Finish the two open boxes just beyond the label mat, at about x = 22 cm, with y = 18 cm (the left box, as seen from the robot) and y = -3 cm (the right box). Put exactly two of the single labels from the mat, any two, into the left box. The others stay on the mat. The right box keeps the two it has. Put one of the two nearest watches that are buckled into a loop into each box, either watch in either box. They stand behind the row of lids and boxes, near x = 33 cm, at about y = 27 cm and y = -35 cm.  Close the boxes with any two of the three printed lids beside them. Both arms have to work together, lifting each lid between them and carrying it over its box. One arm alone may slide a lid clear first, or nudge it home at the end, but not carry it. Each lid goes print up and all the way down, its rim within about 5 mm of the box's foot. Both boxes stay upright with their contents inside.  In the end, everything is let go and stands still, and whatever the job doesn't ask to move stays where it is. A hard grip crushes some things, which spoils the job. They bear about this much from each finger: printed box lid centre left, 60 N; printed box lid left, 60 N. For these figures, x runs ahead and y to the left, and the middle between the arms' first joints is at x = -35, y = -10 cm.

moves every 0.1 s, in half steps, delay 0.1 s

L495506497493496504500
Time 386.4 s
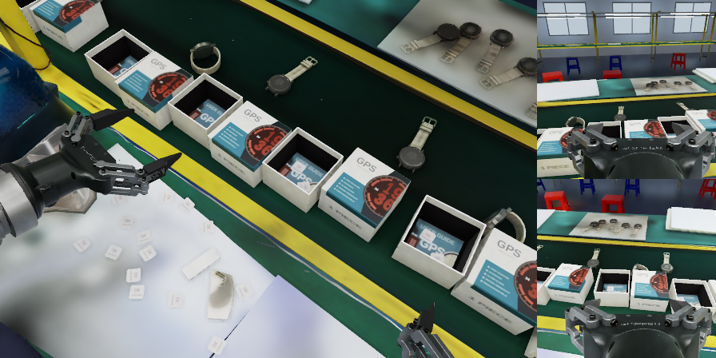C559 R556621276543557570586500448102e525585133 L465621343568527568570500429102e345595231

L492514494484492509500
L485520486469484514486
L478526482458478519486e533532516
L480524480452476521478e474518633
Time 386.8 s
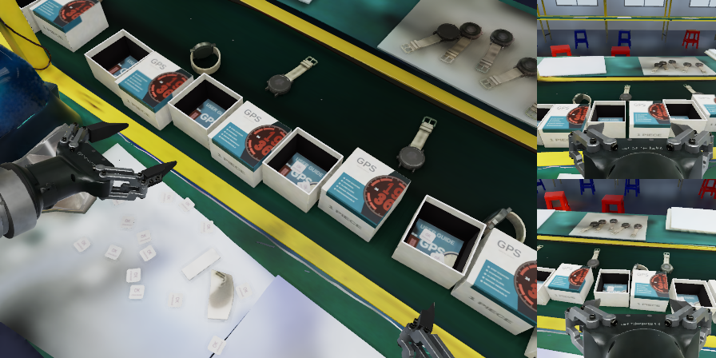C559 R556621276543557570586500448102e525585133 L461628341558546567577495436095e347597233

L481522482453478523486
L473538476446478529481e477498745
L464548468437474534487e521504732
L455552465431472540481e548494732
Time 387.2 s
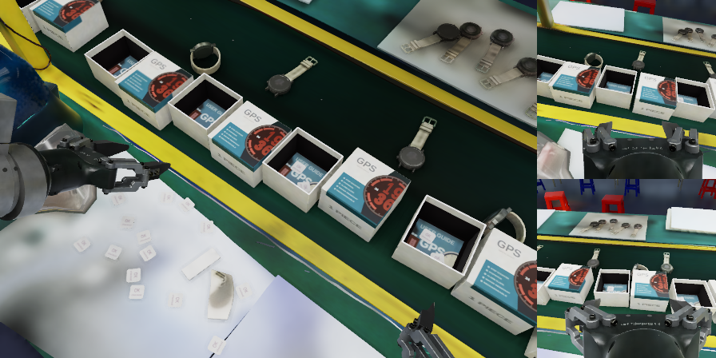C559 R556621276543557570586500448102e525585133 L458632338543569557586486452073e344598260

L450556464427470544487e524384826
L437568462419468550481e524308847
L407580467414462560487e537290801
L386586486427458559482e535336699
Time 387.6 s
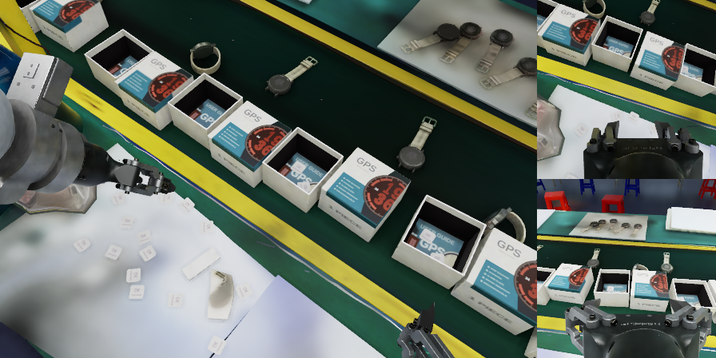C559 R556621276543557570586500448102e525585133 L460641329529591529592482466052e349590298

L388580503443458550488e527394609
L428560518471474528492e513450545
L471548507488490511500
L489530499496498504500
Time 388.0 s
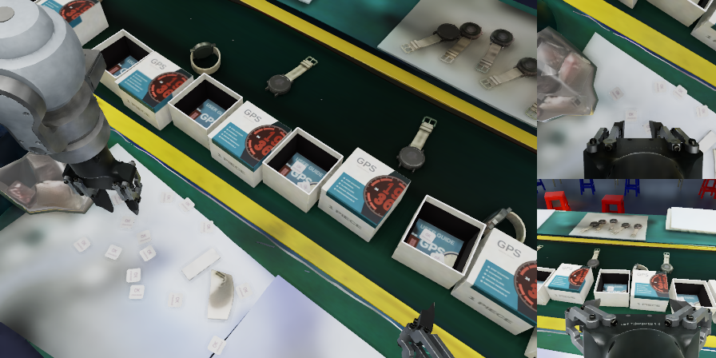C559 R556621276543557570586500448102e525585133 L445654327501600501599499488038e354571321

L496520498e502482511
L499512496e501480513
L493504504
L496500504
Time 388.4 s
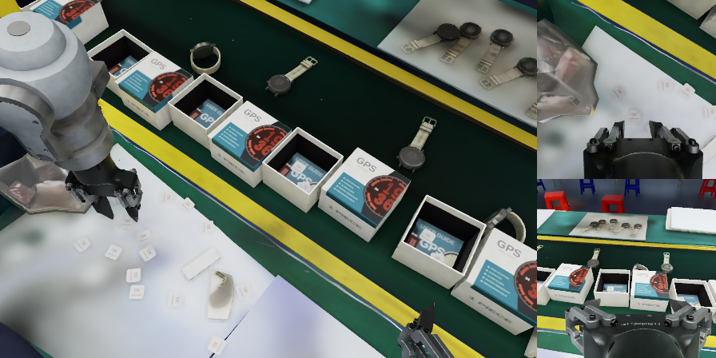C559 R556621276543557570586500448102e525585133 L444658326500600499599500488038e354570322

L498500504
hold
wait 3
L499506501
L496512501
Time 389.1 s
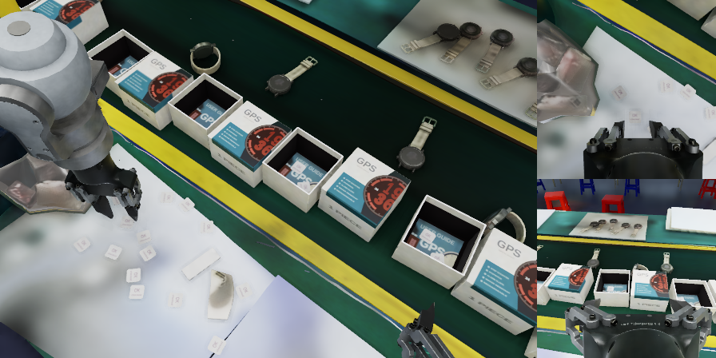C559 R556621276543557570586500448102e525585133 L444658327500600499599500488038e354569322

L496514501
L494514500e501482510
L496514501e502480514
L494512502
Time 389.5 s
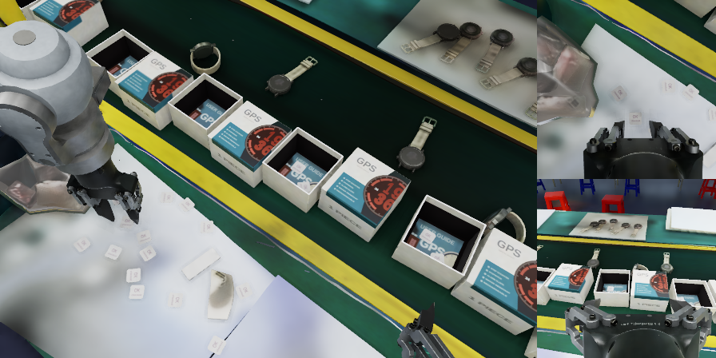C559 R556621276543557570586500448102e525585133 L444660327500600499599500488038e354568323

L496512501
L499510501
L499508499
L500508497e505486512
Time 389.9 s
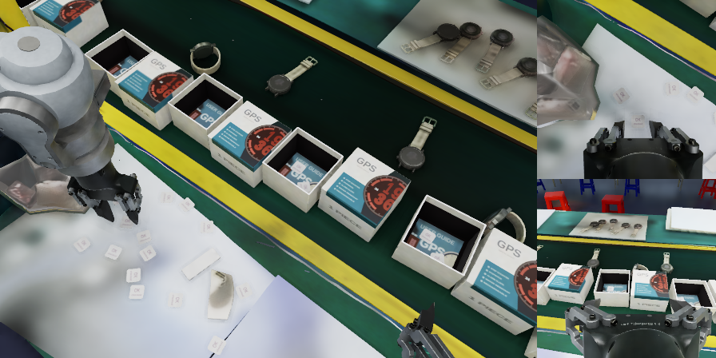C559 R556621276543557570586500448102e525585133 L443662327500600500599500488038e354567324

L501506499e506484513
L497504503
L497506500
L500500500
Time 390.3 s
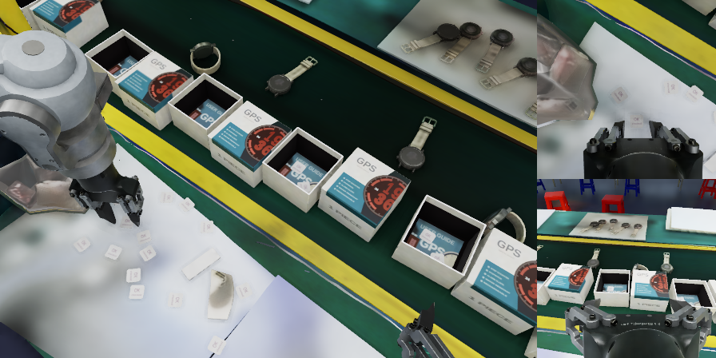C559 R556621276543557570586500448102e525585133 L443663327500600499599500488038e355565325

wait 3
L500504500500500500492
L500506500500500500492
L500506500500500500477
L499504499500500500480
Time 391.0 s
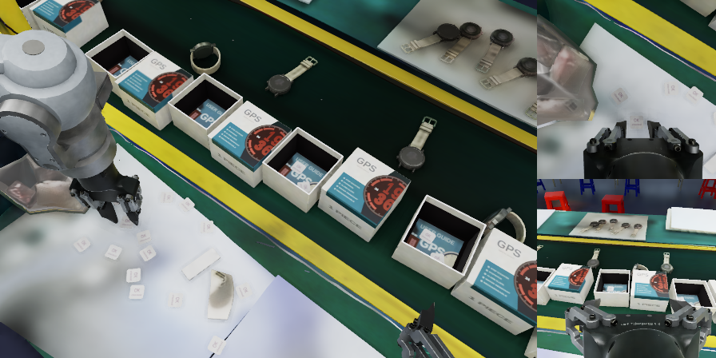C559 R556621276543557570586500448102e525585133 L444663327500600500599500488030e355565325

L497504497500500500486
L496504496499500501494
L498504494499500501494
L497504497499500501494
L497504497499502501504
L497504497
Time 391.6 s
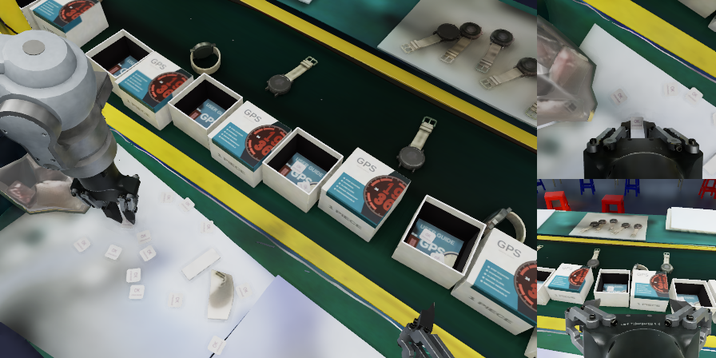C559 R556621276543557570586500448102e525585133 L444663327501600500599499488019e355565325

L496504496
L496504496
L496504496
L497504497
L497504497
L496504496
L501484504
L506464513
L525426537
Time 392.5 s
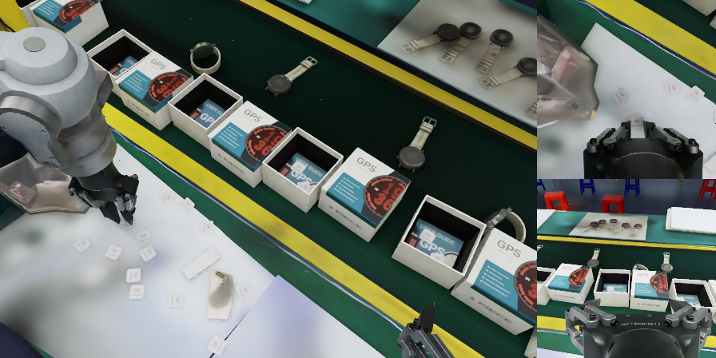C559 R556621276543557570586500448102e525585133 L443661328499600499599500488019e355565326

L533402556503502497500
L550418584507506493500
L557446597510508494500e537484526
L563474610512510492500e546492528
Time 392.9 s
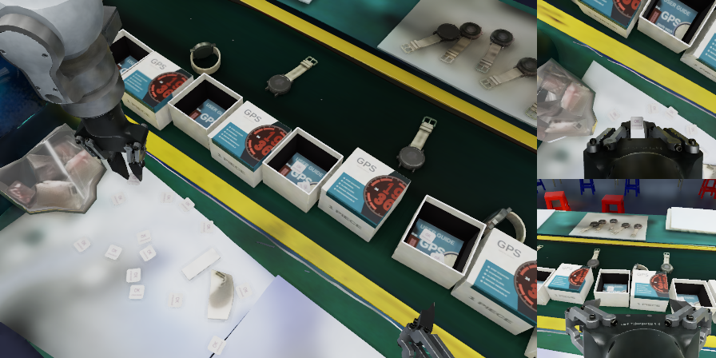C559 R556621276543557570586500448102e525585133 L451646340501600502599499485019e360562329

L566490620513512491500
L563500623515512492500
L566498623515512492500
L557512607510510494500e555490523
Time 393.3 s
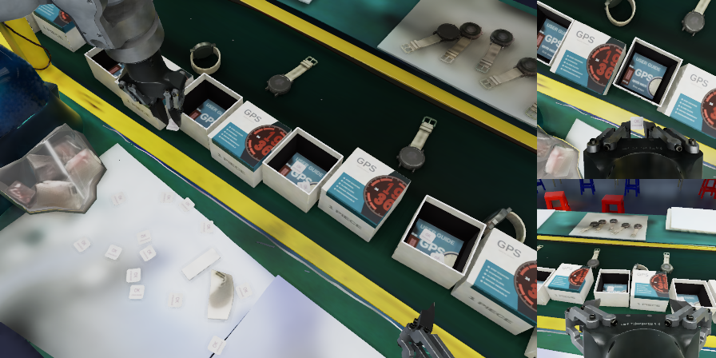C559 R556621276543557570586500448102e525585133 L464643364508599512597495475019e370562334

L548526591509508495500e551486521
L525556561504504499500
L515580529
L504580510
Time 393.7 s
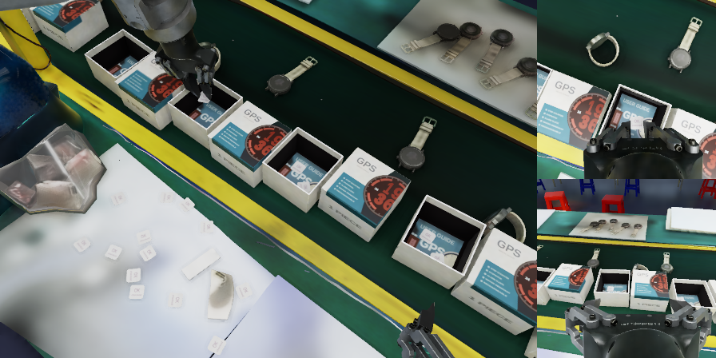C559 R556621276543557570586500448102e525585133 L473650380513598517595493470019e379562337

L501568504
L504542504e514496504
L503528500e509486508
L504508502
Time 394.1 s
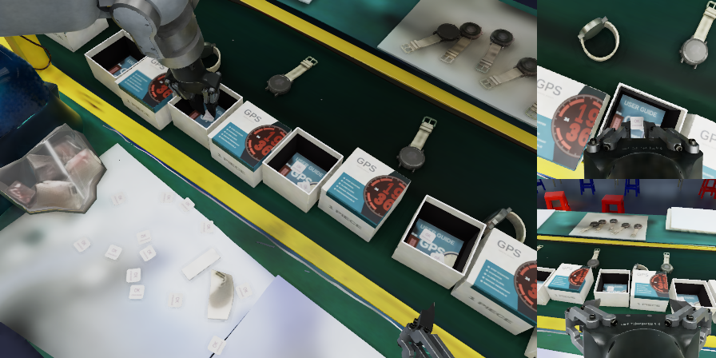C559 R556621276543557570586500448102e525585133 L473662381512598516595493470019e383565336

L503504497500500500490
L504500496501502499504
L504500496
L503500495
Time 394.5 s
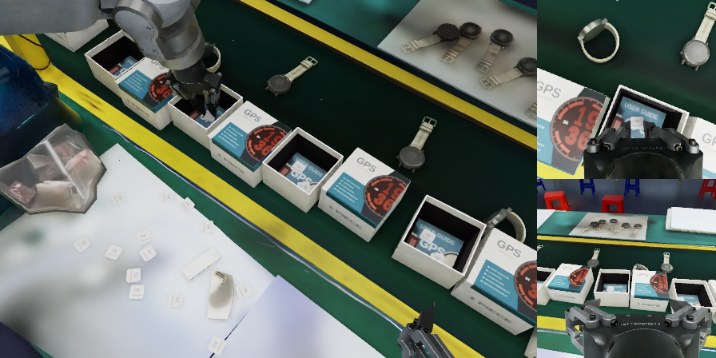C559 R556621276543557570586500448102e525585133 L474663382512598517595493470019e383564337

L499502499500500500490
L500500500500500500504
hold
hold
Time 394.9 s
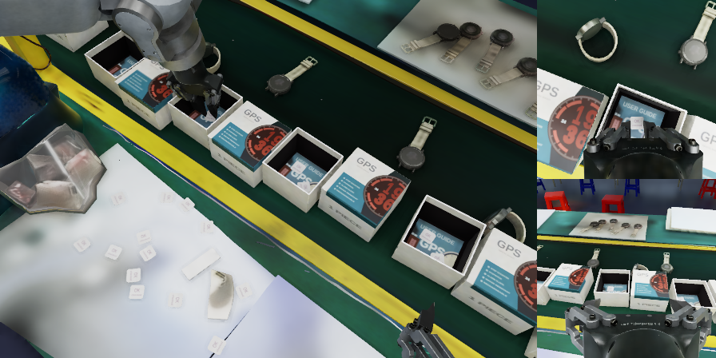C559 R556621276543557570586500448102e525585133 L474663382512598517595493469019e383564337

L500500500500500500514
L500500500500500500512
L500500500500500500509
hold
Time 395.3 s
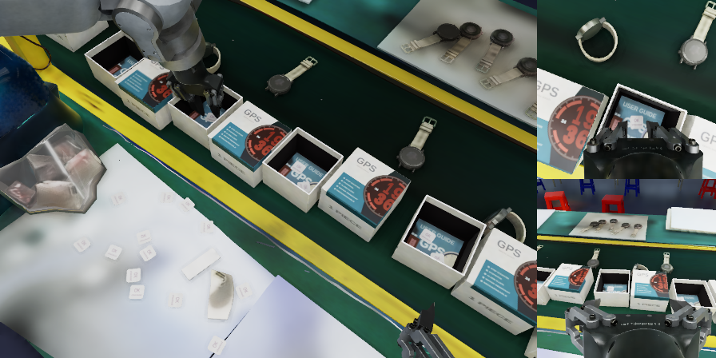C559 R556621276543557570586500448102e525585133 L474663382512598517595493469029e383564337

hold
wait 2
L499482499
L499464499
L500426497
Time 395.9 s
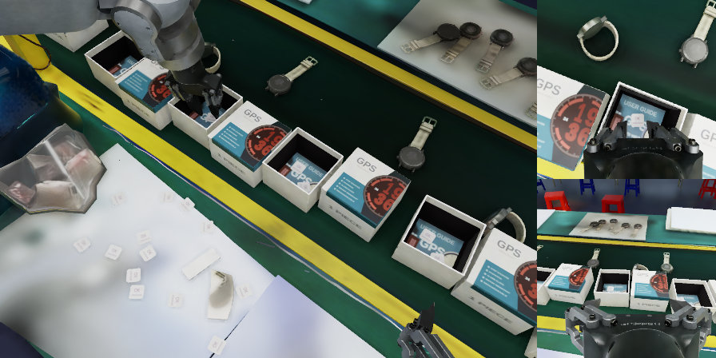C559 R556621276543557570586500448102e525585133 L473661381512598516595494470030e382563337

L500400494
L487410477499514501500e468448509
L473436457496528504500e461448505
L446474433495542510500
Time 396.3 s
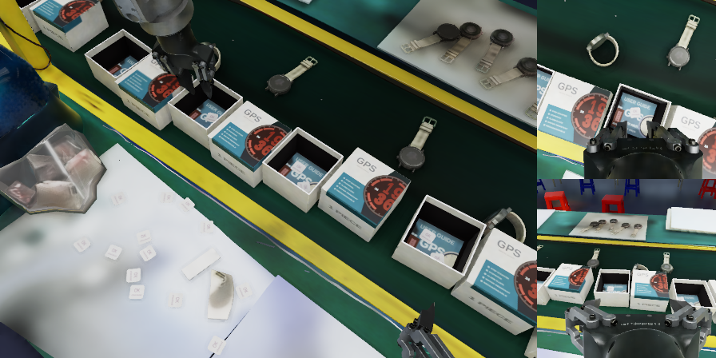C559 R556621276543557570586500448102e525585133 L471645378512598514593494464030e378554339

L434494417495552512500
L426504408492558515500e520276517
L414502403492562518500e562250504
L387510397492566521506e563280490
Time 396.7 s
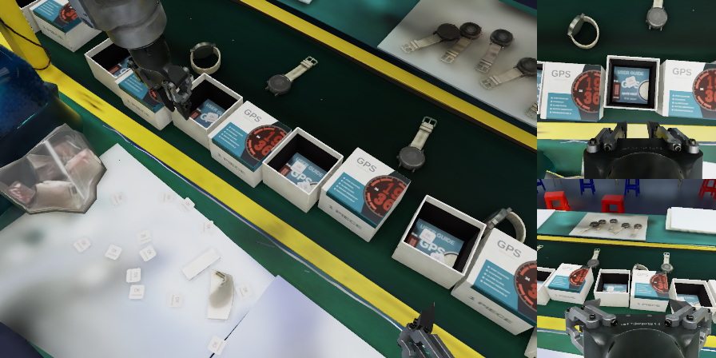C559 R556621276543557570586500448102e525585133 L464643364510599508579496438030e375532341

L365514393490568522506e551320479
L364534401492552521505e528390480
L396548413493532517500e515460492
L444554434495514507500
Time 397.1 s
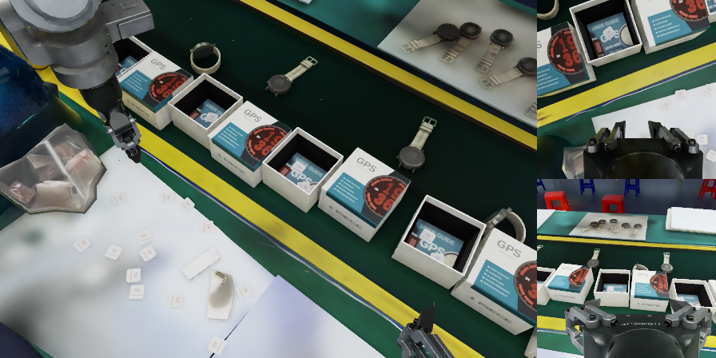C559 R556621276543557570586500448102e525585133 L445648347501600501552501414035e382506340

L470550454
L480536472e534494505
L486524481e544482501
L493508495
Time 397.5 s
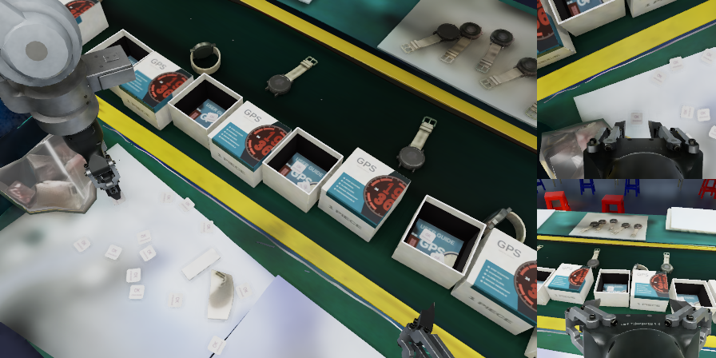C559 R556621276543557570586500448102e525585133 L439657338500600500549500413035e385507340

L495504497
hold
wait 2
L503506500
L503512500
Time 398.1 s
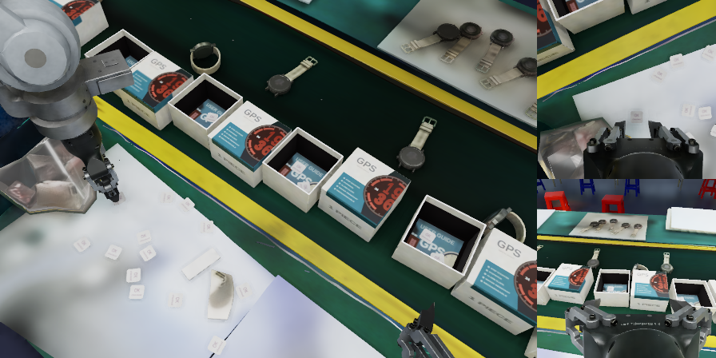C559 R556621276543557570586500448102e525585133 L438658338499600500549500413035e389506340

L500514500e535492501
L504512502e543486500
L498512504
L498514504
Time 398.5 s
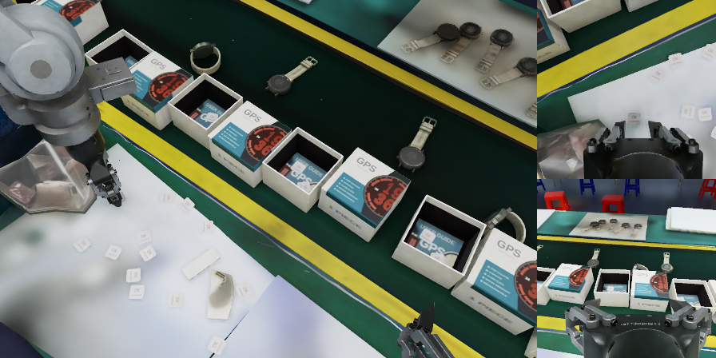C559 R556621276543557570586500448102e525585133 L438660337500600500548500412035e394505341

L499512501
L501510501e531494499
L503508503e534490496
L498506504
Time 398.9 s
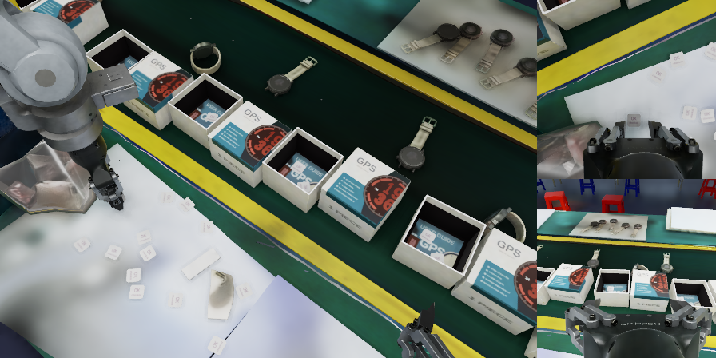C559 R556621276543557570586500448102e525585133 L438663337500600499548500412035e397505341

L498504504
L498506504
L500500500
hold
L500498500
hold
L499502501500500500494
L499504501500500500494
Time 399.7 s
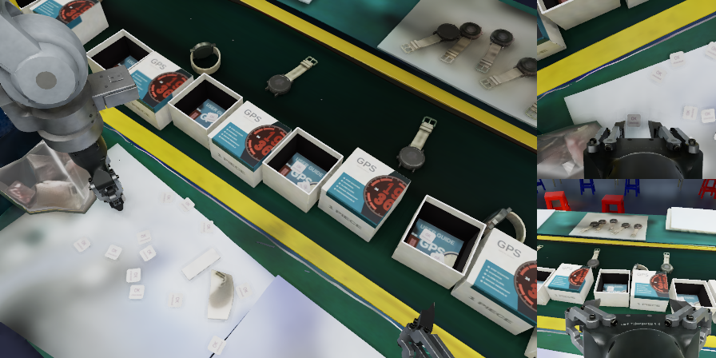C559 R556621276543557570586500448102e525585133 L438663337500600500548500412035e399505341

L499504501500500500478
L499504501500500500481
L499504501500500500486e510498499
L497500503500500500494e510498499
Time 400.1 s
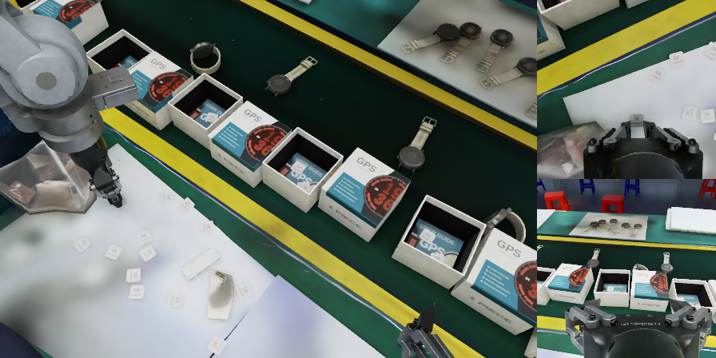C559 R556621276543557570586500448102e525585133 L438663337500600499548499412019e399505341

L497500503501500501494
L497500503501500501494
L500500503500500500504
hold
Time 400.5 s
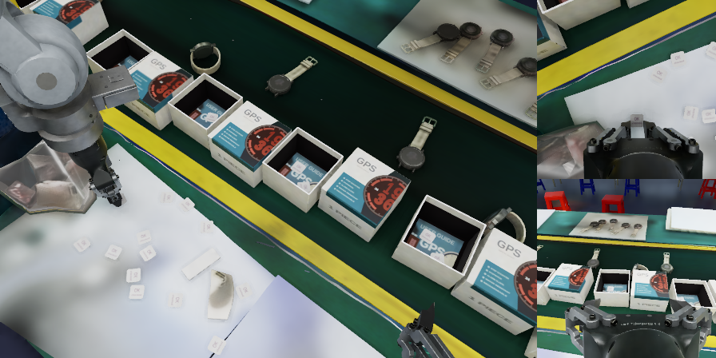C559 R556621276543557570586500448102e525585133 L438663337500600500548500412019e400504340

hold
hold
hold
L499502501
L499504501501502501500
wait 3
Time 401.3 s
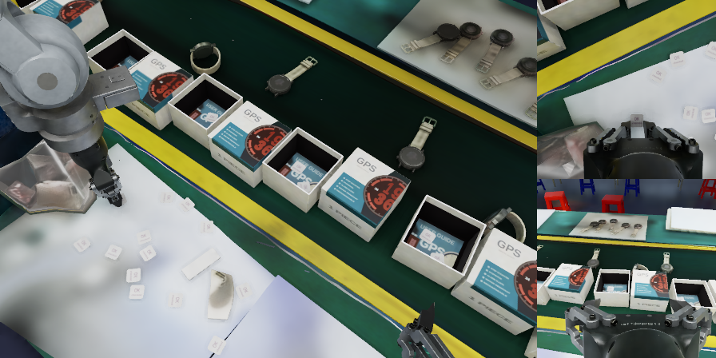C559 R556621276543557570586500448102e525585134 L438663337499600500548500412019e400504340

hold
R508506512496502501500 L504484507
R514510522493504504500 L509464513
R530518546488510508487e549540585 L527428527
R542528562484514509487e595520616 L536406535501500499500
R551526575480514507482 L555420559507496493500
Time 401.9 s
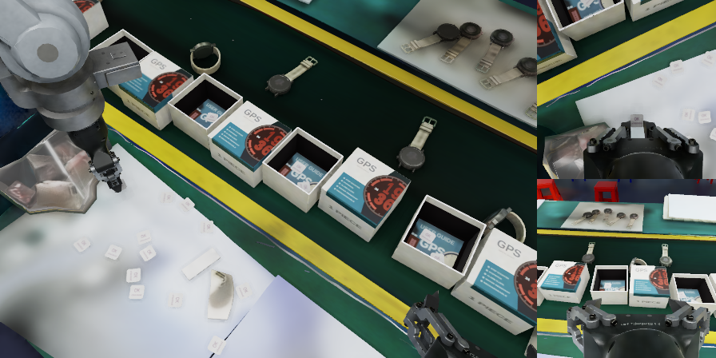C559 R559626281543565563583500444096e530590144 L441653341499600500548501412019e400498338

R552526574477514507489 L564444572509492492500e532458479
R551524578480514507484e580488638 L575470588510490491500e554480489
R552526577478514506489 L586484606513490488500
R552530574477516507484 L586496606513488488500
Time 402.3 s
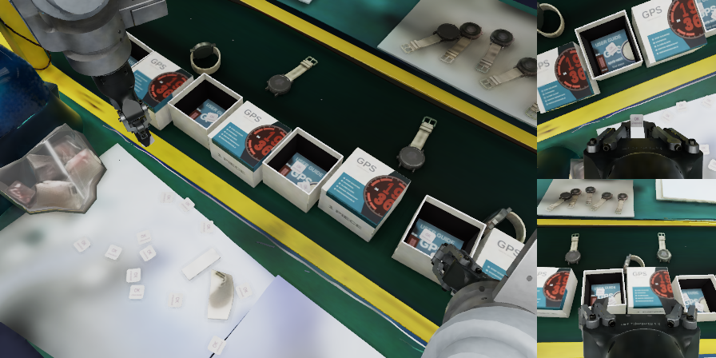C559 R568632295544576547577496436077e547590171 L454644356504600506553503415019e404491335

R549530574478516509489e540472633 L590494607515486487500
R552530571478516509484e536460628 L577510590513488488500
R557530570478516509489 L561526574510492491500
R553530568478516509485 L537556542504496496500e552552510
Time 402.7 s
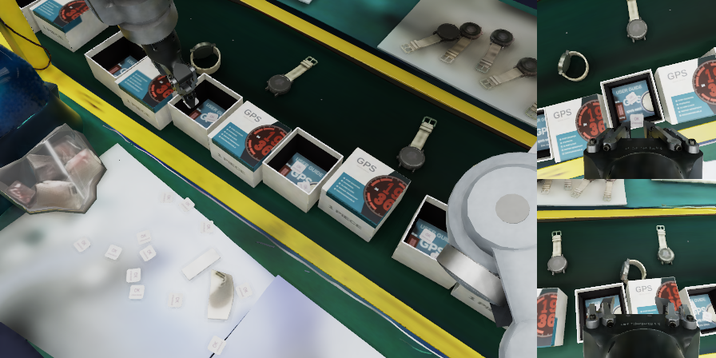C559 R577638309542586530570491429059e554585197 L469645374511598515560506420019e412498337

R547530562478516509490e514440621 L525574526e549560510
R542524551481512506489e512436601 L511572512
R541516541486510502493 L506558510
R528512523490508504494 L514532506
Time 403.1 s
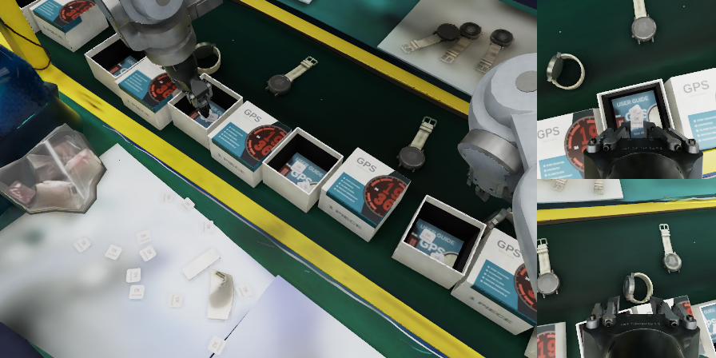C559 R585644321539591515564485425045e556576219 L472659379511598517562506421019e419509339

R515510516494506502500e505460539 L511522504
R511502506e507472517 L510508502
R507498502 L509502498
L509498498
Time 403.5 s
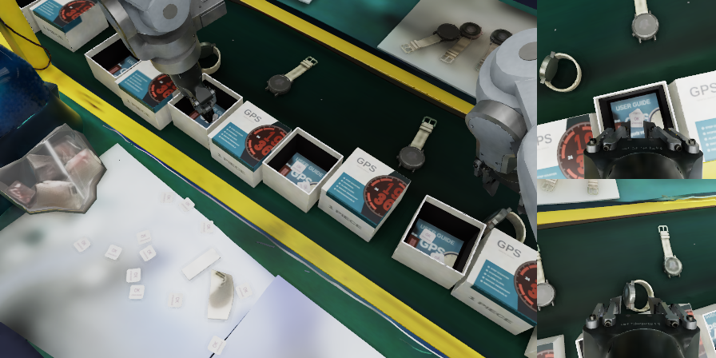C559 R587645324538592510562483423041e556570226 L472663380511598517562506421019e421513340

L507498496
L507498496
L507498499
L506500498
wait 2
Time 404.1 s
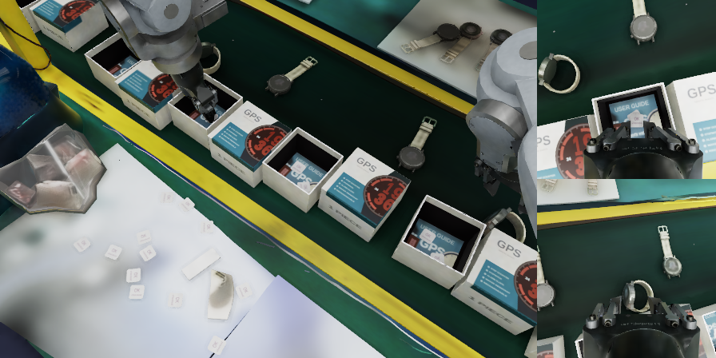C559 R587645324538592510562483423041e556570226 L473662380512598517561506421019e421512340

hold
hold
L500500500500500500514
L500500500500500500512
L500500500500500500509
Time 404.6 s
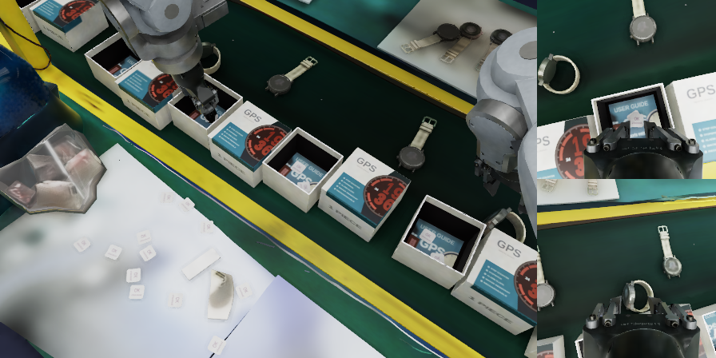C559 R587645324538592510562483423041e556570226 L473662380512598517561506421025e421512340

hold
hold
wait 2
L499482499
R500500500499500501500 L499464499
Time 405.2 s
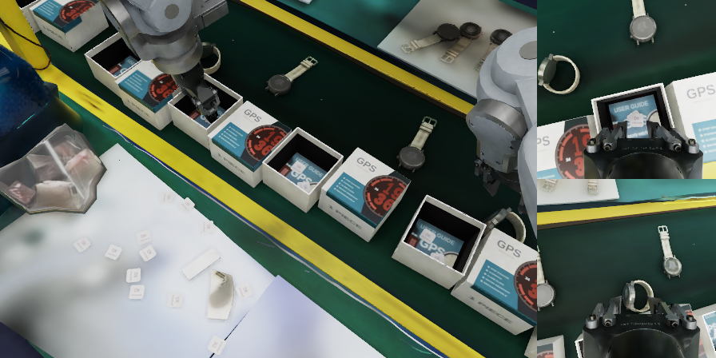C559 R587645324538592510562483423041e556570226 L474662380512598517561506421030e421511339

Re511470506 L494428500
R501500499497502503500e515462508 L487406498
R509498498 L486420526503504503500
R504500499498502504500 L483450553504510507500
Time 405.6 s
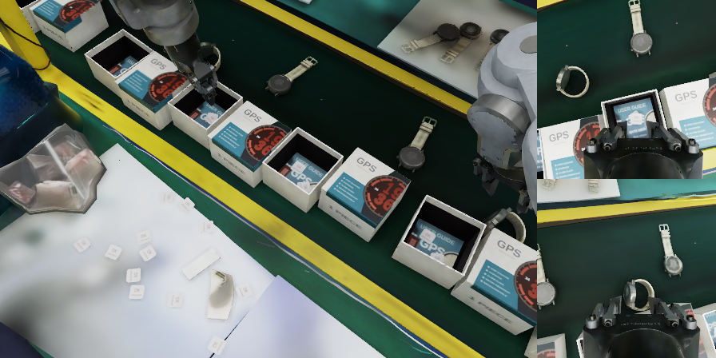C559 R587645324537592509562482423041e558566227 L474647380512598517560506420030e418503338

R496502501497502505500e511462512 L474482595508516512500
R497502500497502505500e512452516 L480494625513520512500e544526498
R506496500496502501500 L478502629513518512500e552540499
R506498498 L478500629513518512500
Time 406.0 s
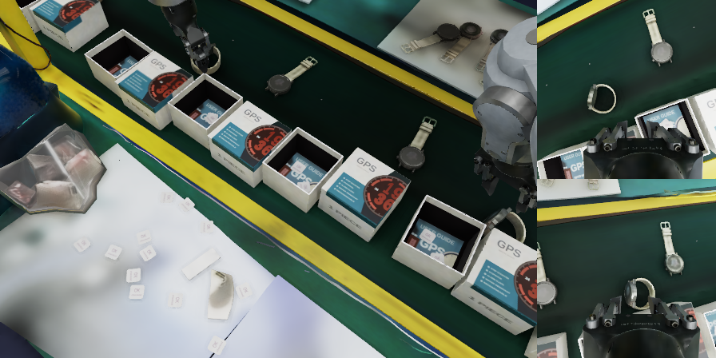C559 R587645324535593507562483423041e559562229 L471644397508598520548514414030e422504337

R501500499498502504500 L482498609512514511500
Re511452512 L486498590511512509500
Re512444513 L491498559507508505500
R514494495497502497500 L492496542505504503500
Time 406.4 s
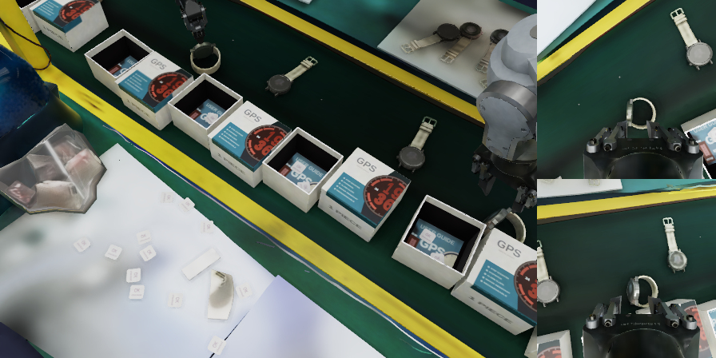C559 R586646324533594506562484423041e559558230 L468645416504596526538523410030e428513338

R503502495 L494496521e513508497
R497504497 L497498508e512502495
R494504500 L497500503
R500500500e502480506 L496500504
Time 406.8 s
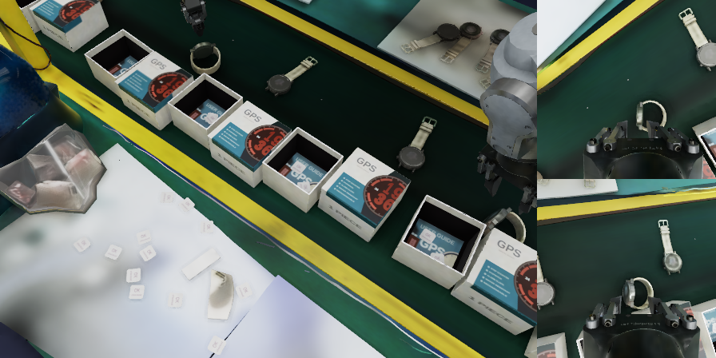C559 R587645323533594505561483423041e560555231 L467644419503596528536525410030e430515337

Re502484506
R503498500
hold
hold
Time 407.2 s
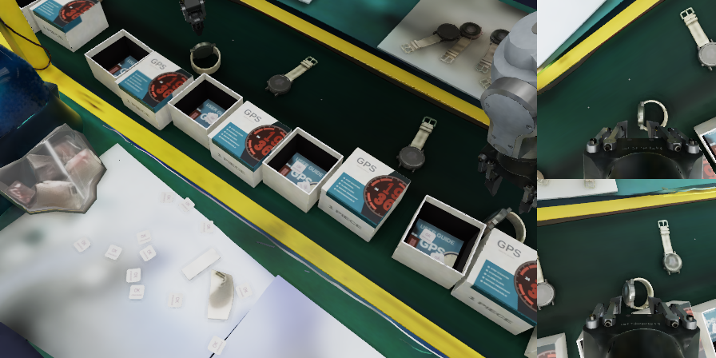C559 R587645324533594505561483423041e560553231 L467644420503596528536525410030e430515337

hold
hold
hold
hold
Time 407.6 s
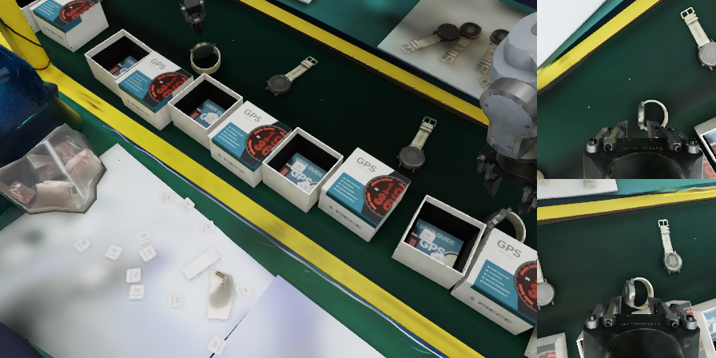C559 R587645324533594505561483423041e560554232 L467644420503596528536525410030e430515337

R503512500 L500514500500504500500
R504526502 L500526503500508500500
R509552498 L500550506500510500500
R510574496e485512519 L502564511500510500500
R510570494e486508520 L501562510500506500500
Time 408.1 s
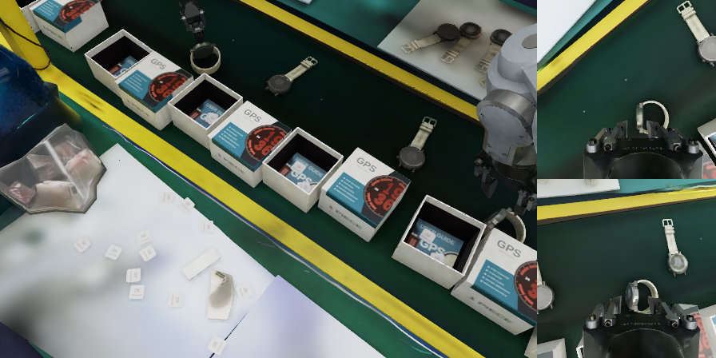C559 R588652325533594506561484423041e559555233 L467652420505596527531525408030e431521338

R515554492 L504546510
R510534496 L506526510
R505528493 L507518505
R503514497499498501466 L505506503501500499477
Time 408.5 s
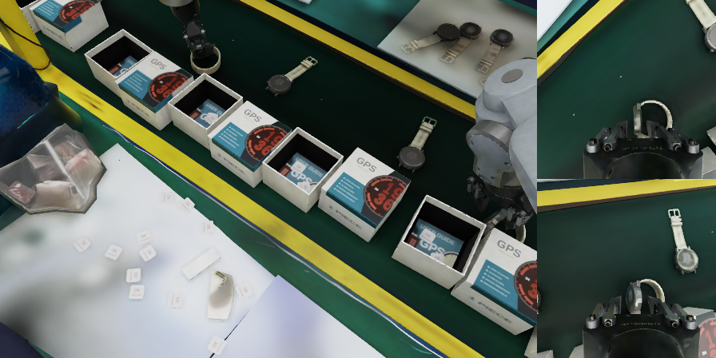C559 R590661324533594506561483422041e556557236 L467661422505596527530525408030e432530338

R502506496500498500466e498494504 L506500500500500500477
R502502496499500499476 L506498500499500499484
R500500497499500499494 L503500500
R500500500499500499495 L501500501500500500495
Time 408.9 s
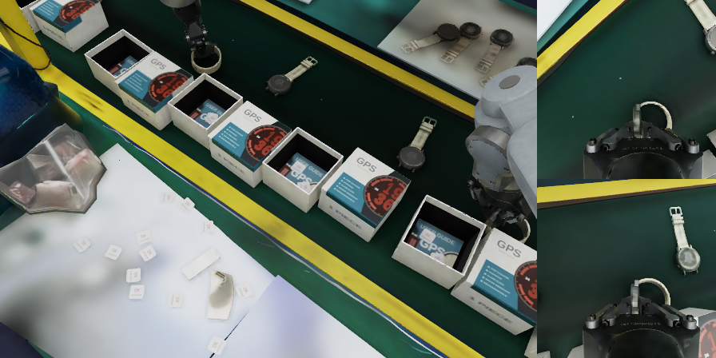C559 R590662324533594506561483423012e556556237 L467661422505596527530524408012e432531338

R501500499500500500495 L501500501500500500495
hold
hold
hold
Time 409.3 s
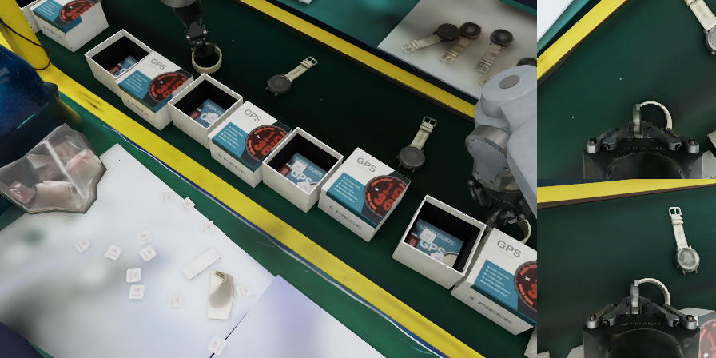C559 R590662324533594505561483423012e556556237 L468661422505596527530524408012e432531338

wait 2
R501478501 L499480499
R501456501 L499460499
R504410507 L499418501
R504380510 L493394501
